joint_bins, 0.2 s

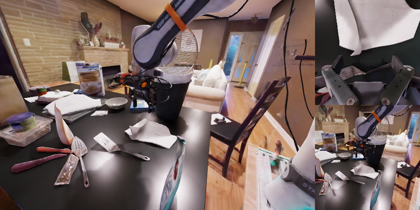R joints -3 15 7 -120 -5 137 93, 585 40 166, 3 -2 -100, -99 -10 -2, 89. Camera 213 420 431, 54 -74 -41, -79 -61 4

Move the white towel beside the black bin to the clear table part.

128 129 128 129 128 127 128 254
